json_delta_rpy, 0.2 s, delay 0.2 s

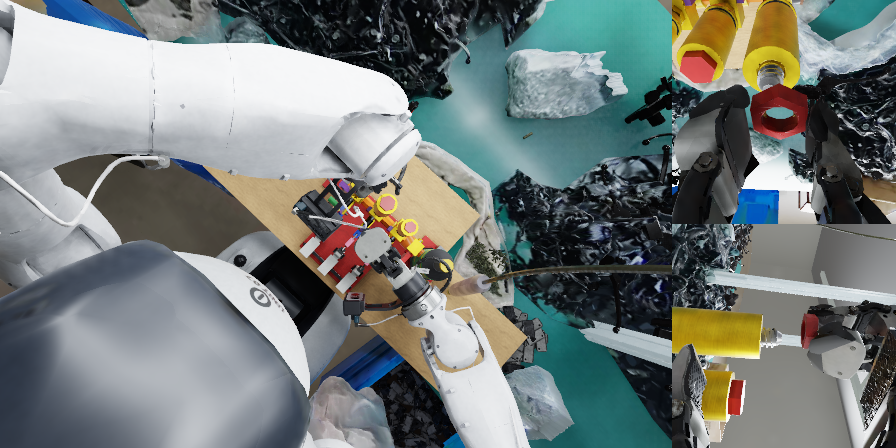R 305 -41 343, 12 99 1, -17 1 99, 99. L 369 35 386, 5 0 -100, 4 100 1, 32. Camera 241 -31 985, 6 6 -100, 69 -73 0

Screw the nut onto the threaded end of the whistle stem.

{"right": {"position": {"x": -0.9, "y": 0.2, "z": 0.8}, "rotation": {"roll": 0.1, "pitch": 0.1, "yaw": 0.1}, "grip": 0.83}, "left": {"position": {"x": 1.3, "y": -3.3, "z": -2.3}, "rotation": {"roll": -0.1, "pitch": 0.0, "yaw": -2.2}, "grip": 0.00}}
